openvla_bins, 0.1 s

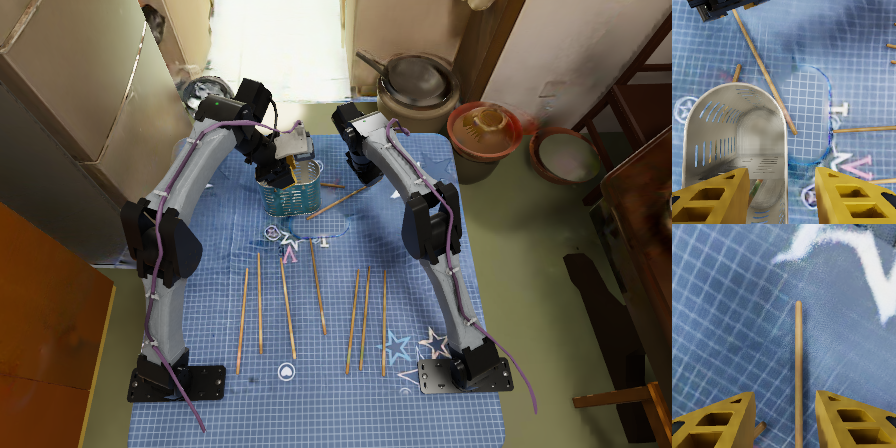R 83 -134 1044, 16 21 96, 54 80 -26, 28. L -99 -114 894, 52 35 78, 12 87 -47, 32. Camera 920, 1 -47 -88

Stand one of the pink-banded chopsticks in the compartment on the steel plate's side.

127 125 131 132 126 129 74 128 128 128 128 128 128 90
